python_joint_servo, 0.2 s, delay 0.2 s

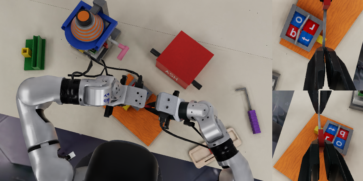R joints -42 -58 31 -17 36 27 56, 235 -35 97, 0 85 -52, 100 1 1, 6. L joints -94 52 -69 -23 -61 75 -26, 234 41 98, 2 -27 -96, -100 -2 -1, 3. Camera 85 -28 911, 23 5 -97, 21 -98 0
right.servo_j([-0.726, -1.021, 0.537, -0.304, 0.626, 0.478, 0.985])
right.gripper.move(0.006)
left.servo_j([-1.640, 0.902, -1.202, -0.399, -1.058, 1.307, -0.461])
left.gripper.move(0.003)

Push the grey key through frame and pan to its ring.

right.servo_j([-0.725, -1.021, 0.536, -0.308, 0.626, 0.480, 0.982])
right.gripper.move(0.000)
left.servo_j([-1.639, 0.899, -1.198, -0.400, -1.063, 1.313, -0.456])
left.gripper.move(0.022)
